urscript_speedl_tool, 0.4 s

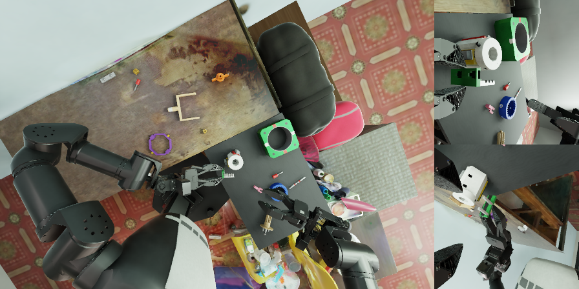R 165 653 -264, -88 34 33, -42 -89 -19, 77. L 18 743 -201, 90 43 3, 5 -5 -100, 28. Camera 819, 0 99 -11, 100 0 0

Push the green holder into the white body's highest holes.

speedl(in_tool([-0.006, -0.005, 0.012, 0.02, 0.10, -0.17]), a=5) # right
rq_move(41) # right
speedl(in_tool([-0.037, -0.026, -0.020, 0.07, -0.05, 0.01]), a=5) # left
rq_move(255) # left
